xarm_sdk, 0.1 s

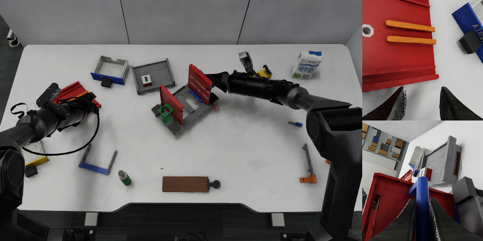R 475 -59 109, 36 90 -24, 33 -36 -87, 13. L 386 320 67, 55 -4 -83, 56 -72 41, 33. Camera -14 16 840, 43 1 -90, 2 -100 0
right.set_servo_cartesian([475.5, -58.7, 109.3, -105.2, -25.0, -15.0])
right.set_gripper_position(109)
left.set_servo_cartesian([386.4, 319.7, 66.6, 153.8, -21.9, 48.6])
left.set_gripper_position(277)

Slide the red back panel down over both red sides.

right.set_servo_cartesian([475.4, -58.6, 109.4, -105.1, -24.9, -14.9])
right.set_gripper_position(0)
left.set_servo_cartesian([382.1, 322.1, 71.3, 148.8, -19.4, 61.9])
left.set_gripper_position(267)
